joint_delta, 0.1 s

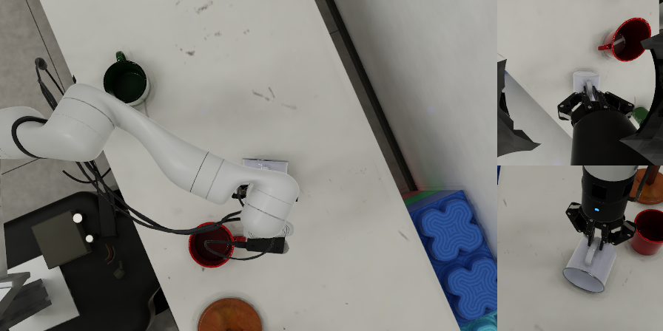R joints 51 95 126 -50 -205 90 117, 575 -36 125, 1 7 -100, -99 16 0, 23. Camera 545 -37 1493, 0 4 -100, 100 -10 0

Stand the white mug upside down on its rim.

R493578477538472537524499
